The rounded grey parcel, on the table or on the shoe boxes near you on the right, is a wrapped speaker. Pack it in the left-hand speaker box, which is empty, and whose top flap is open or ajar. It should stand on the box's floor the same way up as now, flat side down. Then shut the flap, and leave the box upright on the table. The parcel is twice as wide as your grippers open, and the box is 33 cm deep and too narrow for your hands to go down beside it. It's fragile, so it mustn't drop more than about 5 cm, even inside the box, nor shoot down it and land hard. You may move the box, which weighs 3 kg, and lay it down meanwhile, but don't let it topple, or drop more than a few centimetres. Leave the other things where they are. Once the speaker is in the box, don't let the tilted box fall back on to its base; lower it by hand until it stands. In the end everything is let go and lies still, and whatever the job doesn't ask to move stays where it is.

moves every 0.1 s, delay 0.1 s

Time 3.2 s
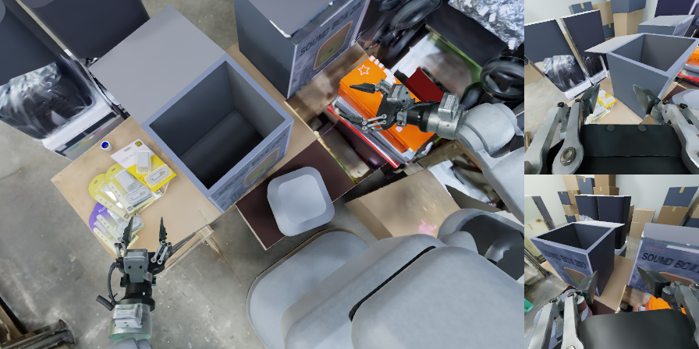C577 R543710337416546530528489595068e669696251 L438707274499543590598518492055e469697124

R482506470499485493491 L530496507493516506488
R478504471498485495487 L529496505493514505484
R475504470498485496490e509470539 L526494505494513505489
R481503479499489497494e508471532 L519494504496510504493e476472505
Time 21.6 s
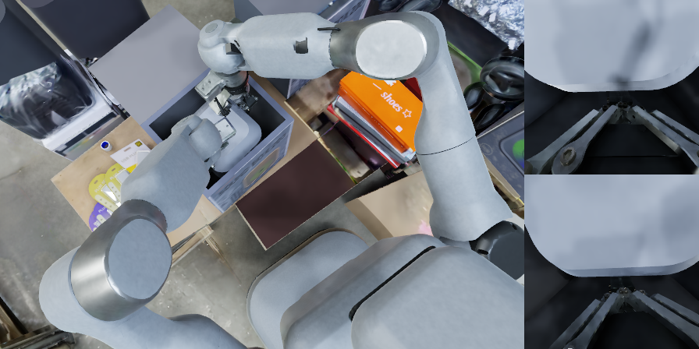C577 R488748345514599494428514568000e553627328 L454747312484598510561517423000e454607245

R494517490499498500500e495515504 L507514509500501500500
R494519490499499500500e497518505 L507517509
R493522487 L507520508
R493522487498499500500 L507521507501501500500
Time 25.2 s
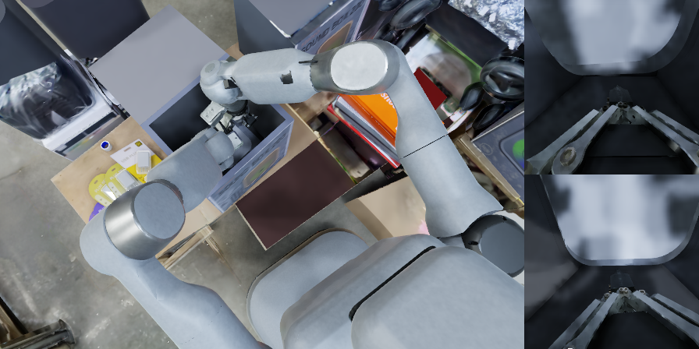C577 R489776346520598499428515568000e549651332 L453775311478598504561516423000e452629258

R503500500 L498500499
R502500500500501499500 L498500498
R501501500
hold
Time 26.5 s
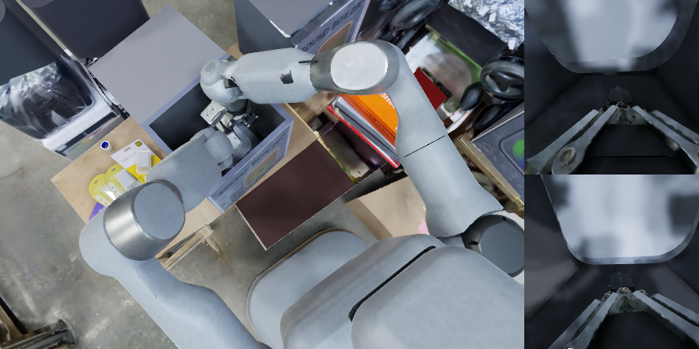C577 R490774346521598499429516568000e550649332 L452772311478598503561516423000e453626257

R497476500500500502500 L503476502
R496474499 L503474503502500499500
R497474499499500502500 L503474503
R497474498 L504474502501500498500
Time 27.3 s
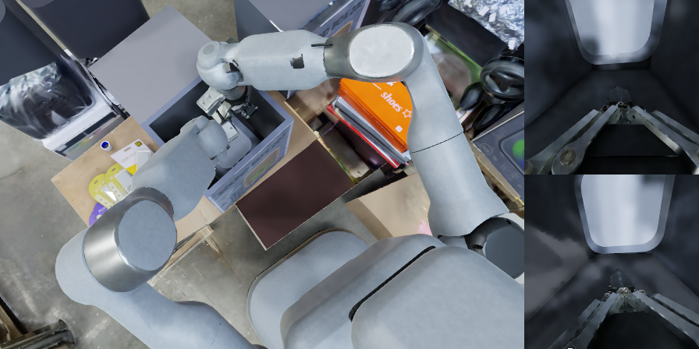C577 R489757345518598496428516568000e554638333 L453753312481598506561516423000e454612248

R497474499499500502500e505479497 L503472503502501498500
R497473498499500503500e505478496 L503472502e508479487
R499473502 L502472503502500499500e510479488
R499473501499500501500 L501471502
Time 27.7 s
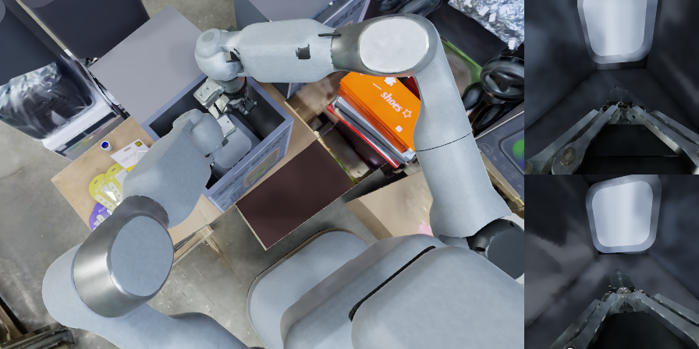C577 R488747344516599495428515568000e556632332 L454742313483598509561517423000e455605243

R499473500 L501471500501500499500
R498471500499500502500 L501469501502501498500
R497469500498501503500 L502468502503501497500
R497468500497501503500e506477493 L503466502504501497500
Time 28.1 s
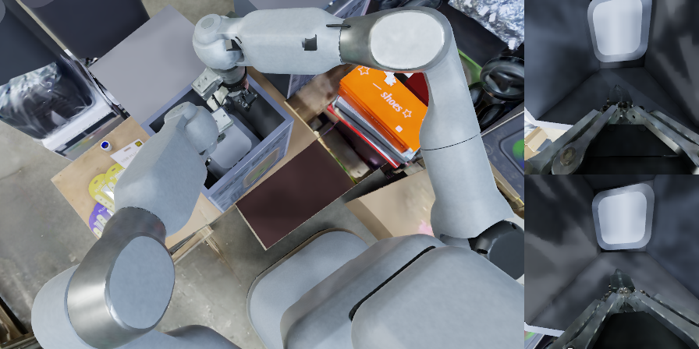C577 R488735343514599491428516568000e559625330 L454729313486598511561517423000e457597235

R497469500498501504500e506476491 L502465503505501497500
R499467504499500503500 L502462502505502496500
R499466501497500504500 L502459502505502496500
R498463501496501505500 L502454502505501496500e507482471
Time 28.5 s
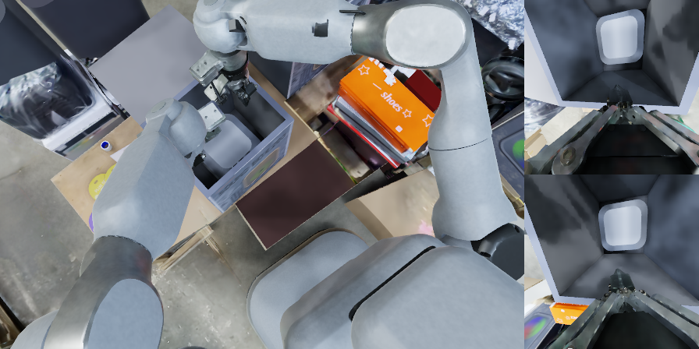C577 R488723343510599487428516568000e563618328 L454713313492598518561519423000e457591224

R498459501496502505500 L502451502505501495500e508483470
R497458501496501505500e510481492 L498467501506501495500
R497459501496501505500e508481491 L494485501507500496500
R500471504498501503500 L497498498504499497500
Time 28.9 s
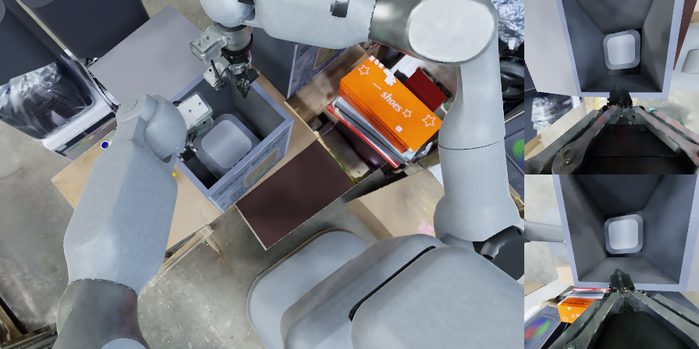C577 R487709343504598481428516568000e567613327 L454702314498597525561521424000e456588214

R500479503499501504514 L494499495504498495500
R502482502499501504506 L488498494507498493500e488503476
R507481503500501505507e518485495 L478499489509496492500e483506467
R512482503500501505500e522483493 L476500486509494492500
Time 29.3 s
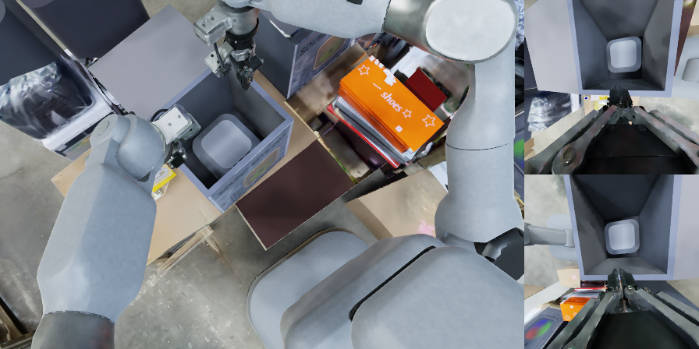C577 R487701343499598480428513568006e572609326 L449702311506594534565522427000e450590205

R522485508501501504513 L473500485509493492500
R527487509501501504512 L472500485510493491500
R532489510501501505524 L473500486510493491500e476525458
R534490510500501505518 L474500487509493491500
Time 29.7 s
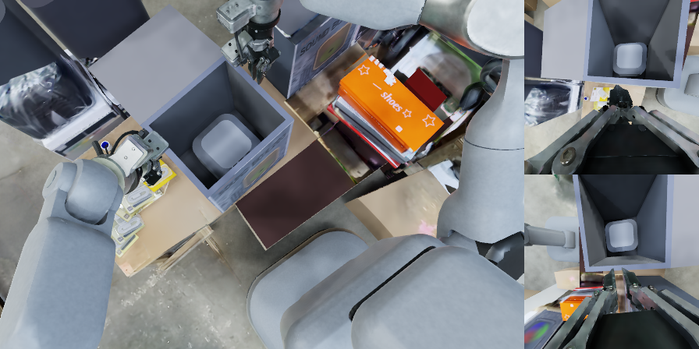C577 R497696347493598481429508569021e583604324 L438701305513587548574523438000e442596190

R525493507500501503512e525489492 L484500493506496494500
R525494507500501503523e522488490 L485500495506496495500
R531494509501500502520 L485498497507495495500
R533494511501501503515 L483500495507495494500
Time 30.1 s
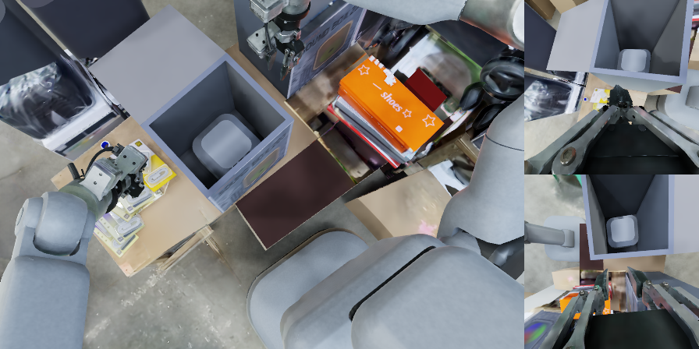C577 R510694351488598481429505570049e597602322 L431701303517579558581522446000e436605178

R533496510501501503527 L489500498506496495500
R534497509500501504523 L490500500506496495500
R536497510500501504517 L491499502506496495500
R524498507500501502506e519495490 L494500501504497496500
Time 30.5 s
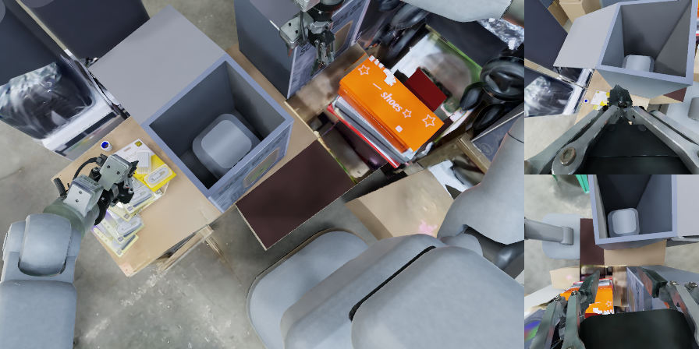C577 R522693355484597482429501571073e608602320 L428701302519574565584521451000e433611173

R524498506500501502516e516493489 L491504507506496495500e490518494
R530498509501500502515 L488508514509495492500
R523498508501501502511 L491508509506496494500
R509499502 L488511514506496495500
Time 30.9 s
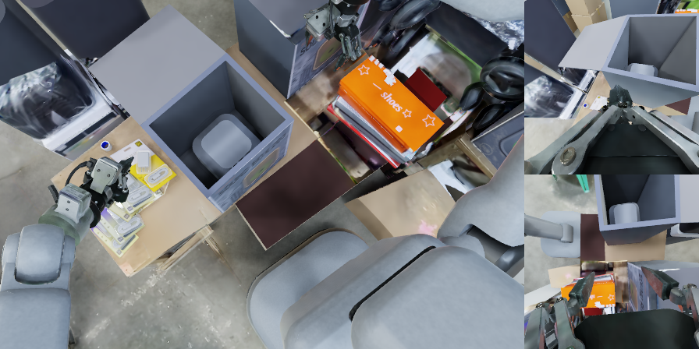C577 R532693358482597483430500572088e615602318 L424704305521566572589518457000e429618172

L484514522510495493500
Re493490494 L483519517507495493500
Re491488493 L483520517506496493500
L482516524508496494500
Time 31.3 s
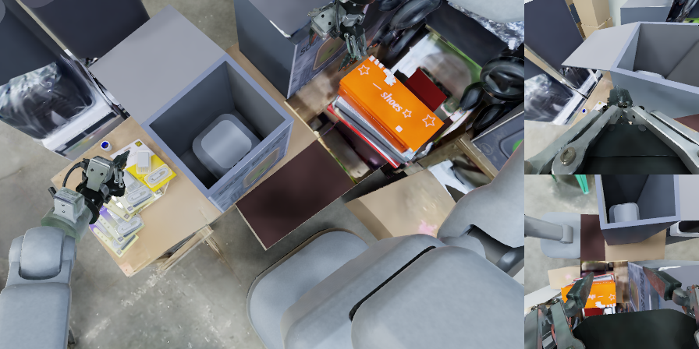C577 R532693357482597483430499572088e616601317 L419709313523554581592514464000e425624176

L479524524508495493500
L486517515504497496500
Re491490494 L486517515504497496500
Re490489493 L484515523507496495500
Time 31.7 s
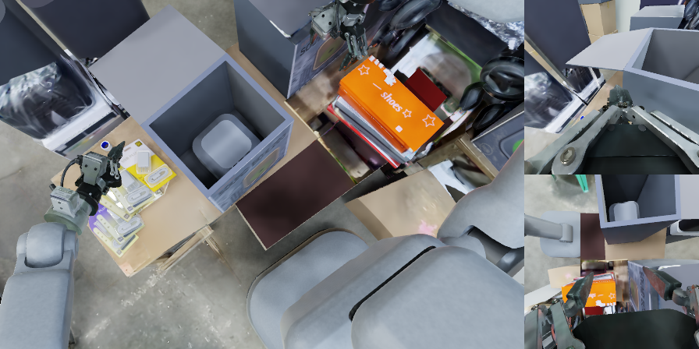C577 R531692357481597483430499571088e615599315 L413716322523543587595509470000e421632186

R502500502 L480524524506495494500
L485518517504497496500
L485516518504497497500e494523519
Re491492495 L483517523506497496500
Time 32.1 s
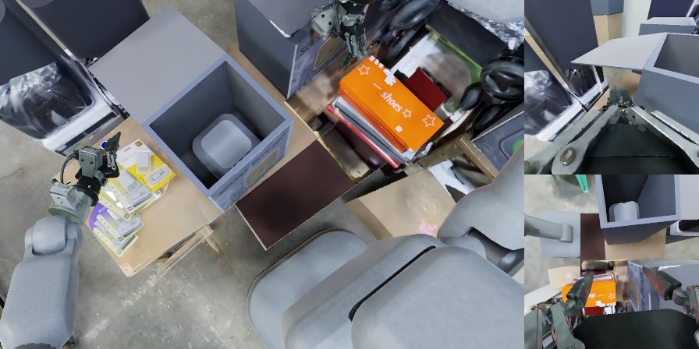C577 R532693357482597483430499572088e613597314 L407722328521537591597506475000e418640194

Re490491494 L482521524506497495500
L480522524505496495500
L479520526505496495500
L486514522504498497500
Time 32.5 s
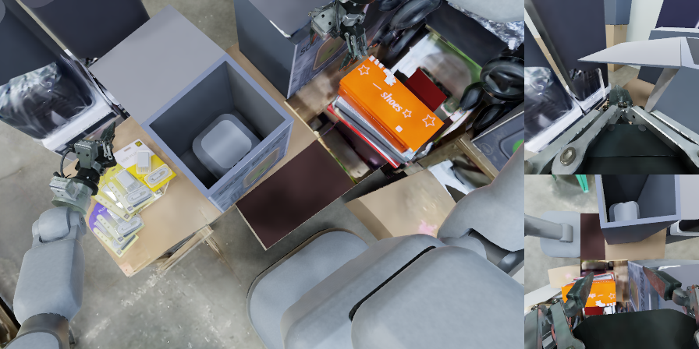C577 R532693357482597483430499571088e611595313 L401730338519528594598500480000e417650203

L490507517e501520512
Re491492495 L502499518e501510508
Re490492494 L512494521
L518495519
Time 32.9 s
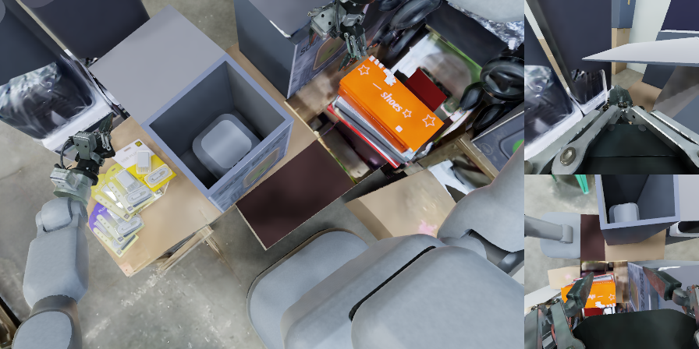C577 R532692357482597483430499571088e610594312 L400732345518526595598500481000e418655209

L515496514
L511496511
L510496509
Re492494495 L509496508
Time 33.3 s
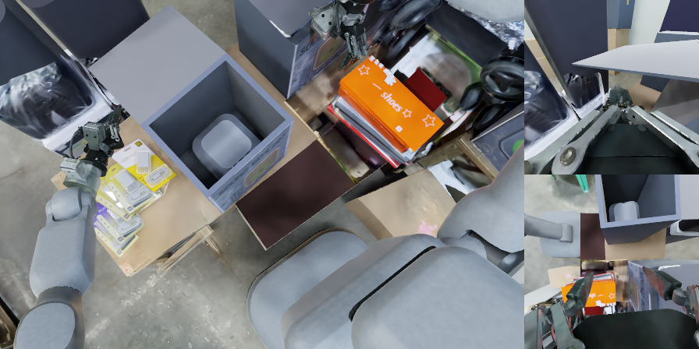C577 R532693357481597483430499572088e609593311 L405731349519526595598500481000e418655211

Re491493495 L508496507
L507497507e500503499
L508497507e500504499
L507496507
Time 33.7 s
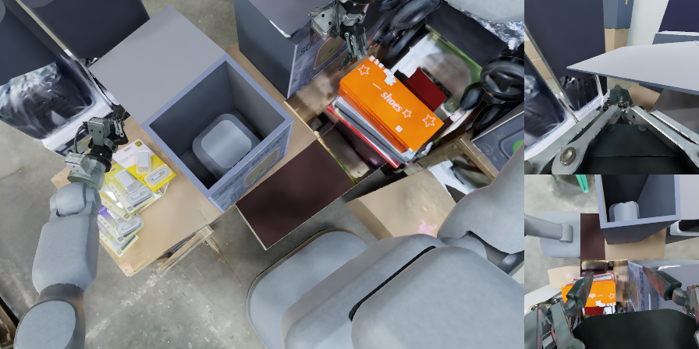C577 R532692357482597483430499571088e607592310 L408730352519526595598500480000e418655212

L504499504
Re493495496 L502499502
Re493496497 L502499502
L502499502
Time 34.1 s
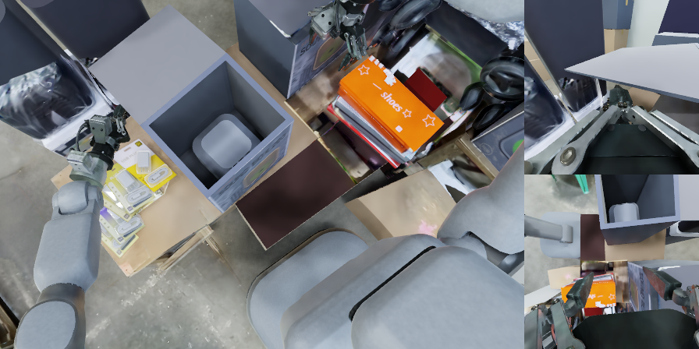C577 R532692357481597483430499572088e607591310 L408729352519526595598500481000e418655212

L502500501
L501500501
hold
hold
hold
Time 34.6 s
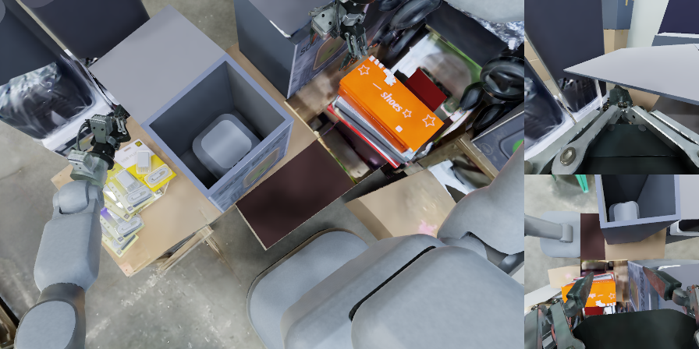C577 R532693357481597483430499572088e606591309 L409729352519526595598500481000e418654212

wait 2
L498487502
L496474504
L497456504
L498447502
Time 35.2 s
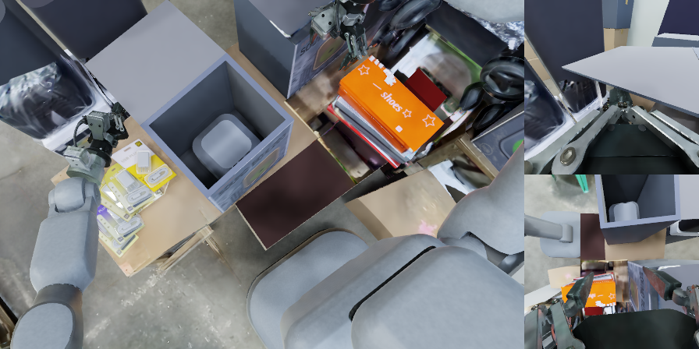C577 R532693357481597483430499572088e606591309 L408721353519528594598499481000e418649208

L504441497
L510442493
L519448485
L526453479
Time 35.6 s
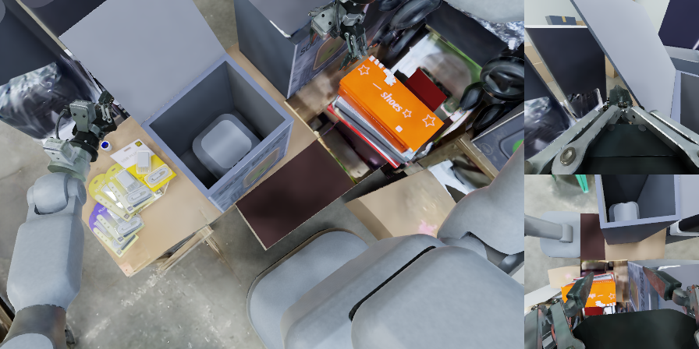C577 R532693357481597483430499572088e606591309 L410702350518527595598500482000e418641200

L529466476
L530475476e502495464
L527483478e502499468
L528486478
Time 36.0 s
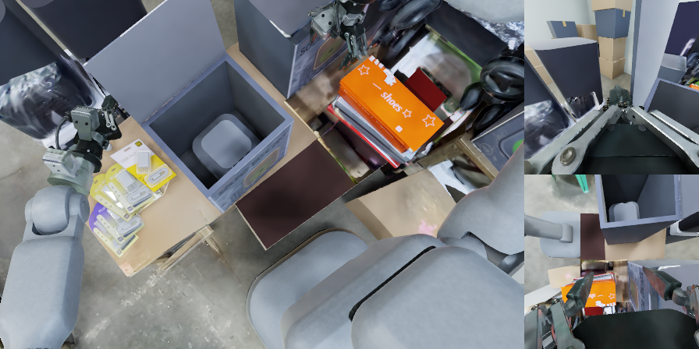C577 R532693357481597483430499572088e606591309 L420691339518527595598500482000e419637185

L530489476
L531492476
L531498476
L532503475
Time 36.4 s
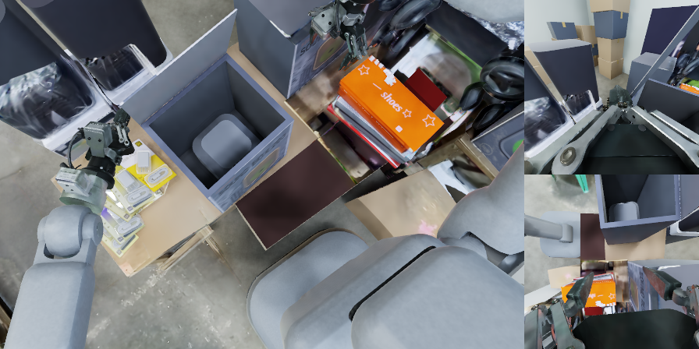C577 R532693357481597483430499572088e606591309 L429690330517526595598500482000e421639174

L532506476
L530511477
L529516477
L526519478
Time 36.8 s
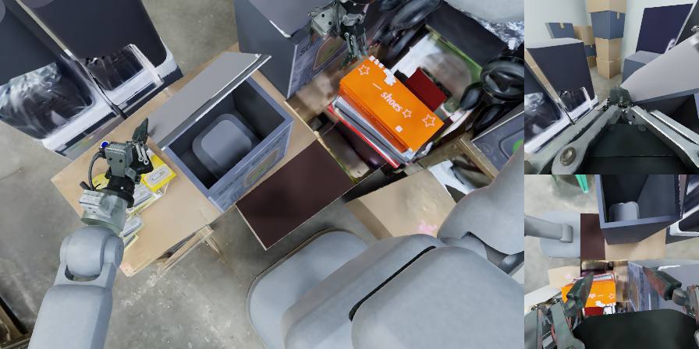C577 R532693357481597483430499572088e606591309 L438693322518526595598501481000e422642166

L521525481
L519530483
L517534483
L513534487
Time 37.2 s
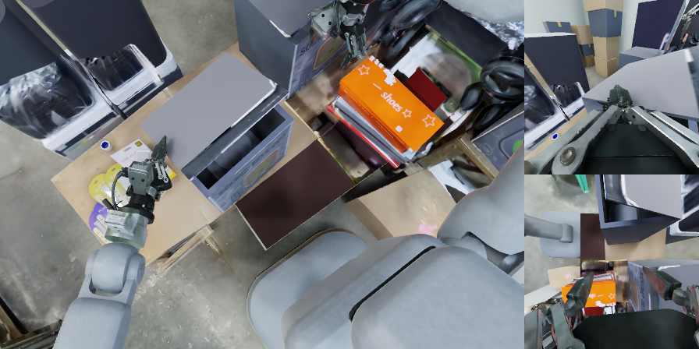C577 R532693357481597483430499572088e606591309 L445703316519525595598501480000e423645163

L509534491
L506532494
L504528495
L501519497
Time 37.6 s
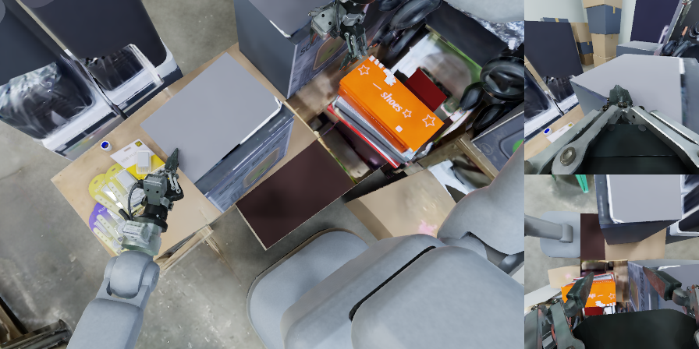C577 R532693357481597483430499572088e606591309 L448715313519525595598500480000e422647165

L500512498
L497493497
L496481495
L490467490500499500514
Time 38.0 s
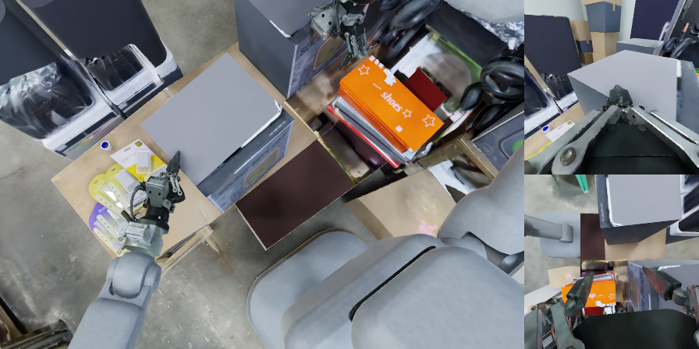C577 R532693357481597483430499572088e606591309 L447714312519527595598500481000e423648162

L488459487501500500510
L478458480502500500540
L472462475502500500540
L476475480502499500540
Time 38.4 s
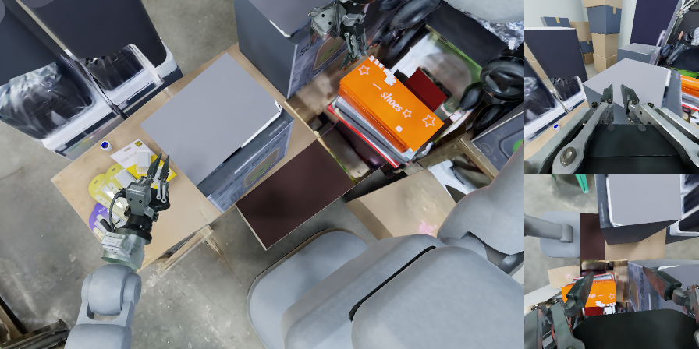C577 R532693357481597483430499572088e606591309 L439699303519526594598499480041e430653147

L484485490502499500540
L492494493500500500540
L492495494500499501529
L493495495501499500515
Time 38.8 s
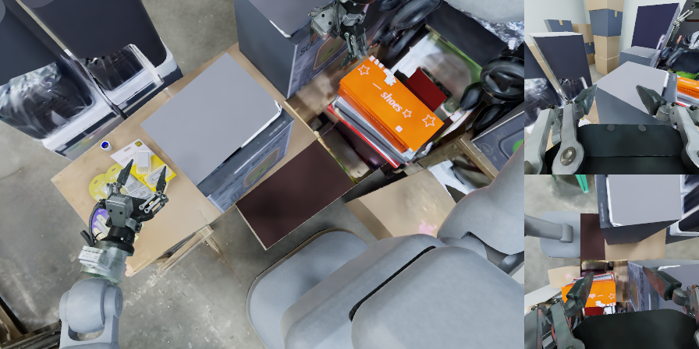C577 R532693357481597483430499572088e606591309 L435697300519526595598500481085e434658141

L495495496501500500505
L494496495
L494496495
L496497497
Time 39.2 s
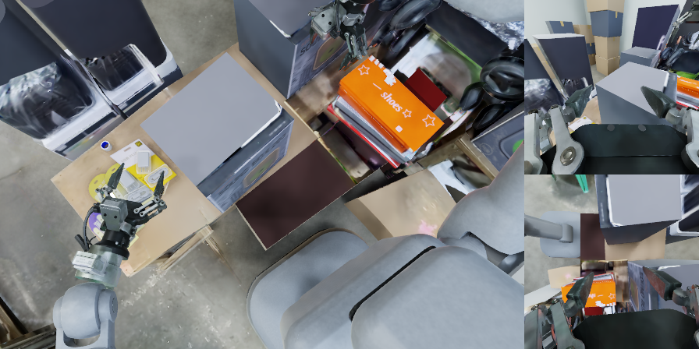C577 R532693357481597483430499572088e606591309 L433696298519526595598500481087e435660139

L498498499
hold
hold
hold
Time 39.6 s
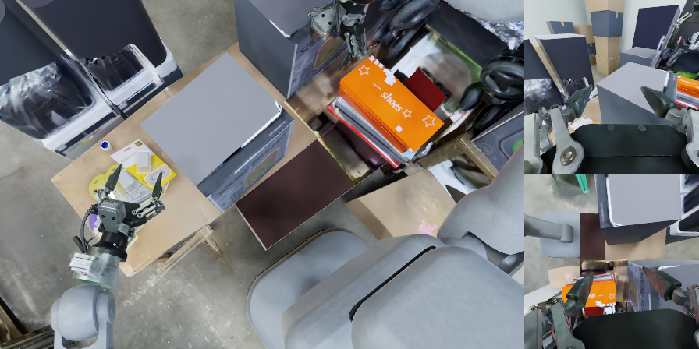C577 R532693357481597483430499572088e606591309 L433695298519526595598500481087e436661139

hold
hold
hold
hold
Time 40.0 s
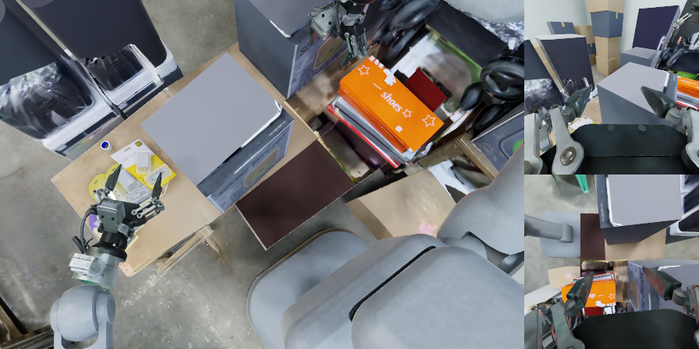C577 R532693357481597483430499572088e606591309 L433695298519526595598500481087e436661138

hold
hold
hold
hold
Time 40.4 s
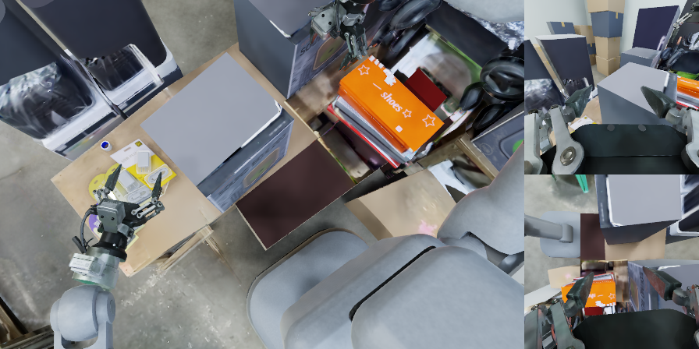C577 R532693357481597483430499572088e606591309 L433695298519526595598500481087e436661138

hold
hold
hold
hold
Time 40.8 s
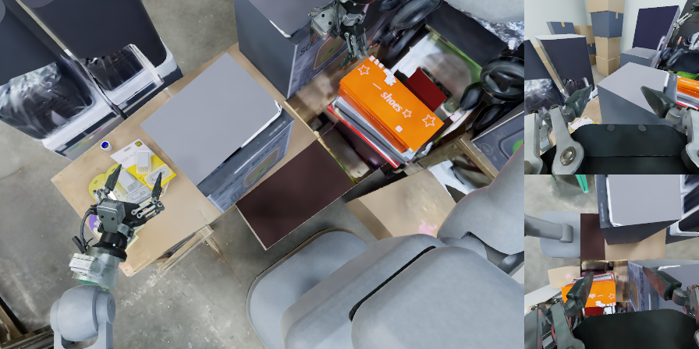C577 R532693357481597483430499572088e606591309 L433695298519526595598500481087e436661138

done
